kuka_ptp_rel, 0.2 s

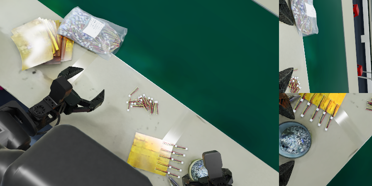R joints 19 -26 17 -110 21 52 39, 256 -229 21, 21 23 -95, 73 -68 0, 95. L joints 48 14 -1 -118 7 7 1, 287 235 138, 84 -10 -54, -14 -99 -3, 95. Camera 155 -38 1164, 17 12 -98, 60 -80 0

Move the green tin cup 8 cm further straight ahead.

R: PTP_REL {A1 -0.48, A2 -0.37, A3 0.41, A4 -0.05, A5 0.06, A6 0.49, A7 0.62}
R: GRIP(72.7)
